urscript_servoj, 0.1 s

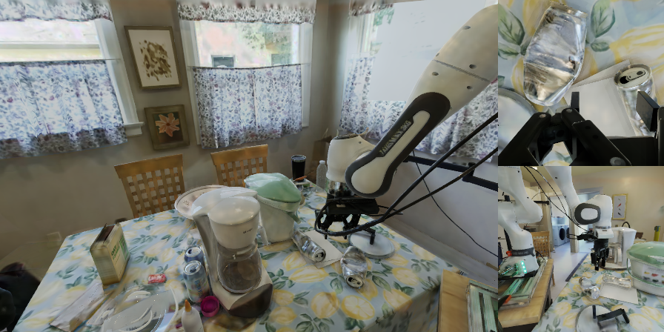R joints -79 17 55 -145 -30 152 55, 422 -145 132, -1 3 -100, 79 61 1, 60. Camera 230 476 639, 63 -69 -36, -75 -65 -6
servoj([-1.3798, 0.3046, 0.9546, -2.5356, -0.5166, 2.6580, 0.9524])
rq_move(81)

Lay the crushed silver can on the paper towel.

servoj([-1.5605, 0.0735, 1.1312, -2.6961, -0.1936, 2.7265, 0.9735])
rq_move(80)
